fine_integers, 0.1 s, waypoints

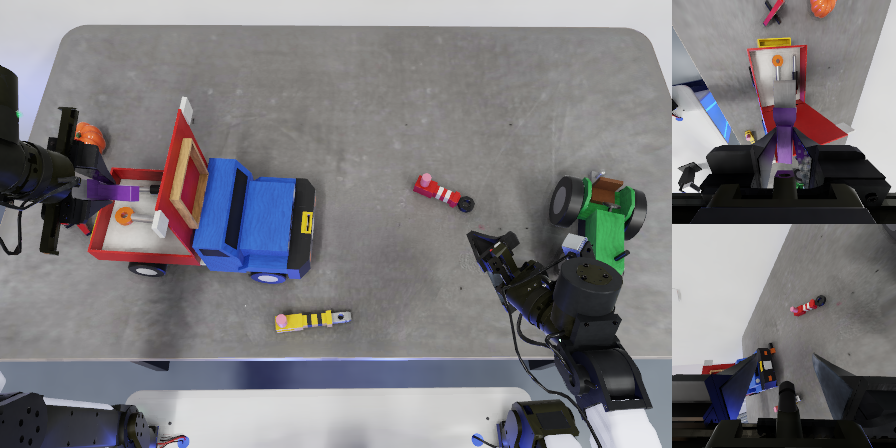R 252 -228 180, 77 37 -53, -30 -51 -80, 74. L 299 282 294, 30 -22 -93, 93 -13 33, 22. Camera 9 -5 835, 41 -1 -91, -1 -100 1
25163,-22763,18033,-20764,8616,-8346,7436,29895,28237,29439,21156,17867,1291,2155

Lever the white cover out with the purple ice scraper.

25684,-21270,20033,-20221,9627,-5824,6936,30824,23224,33439,20391,15563,1161,0
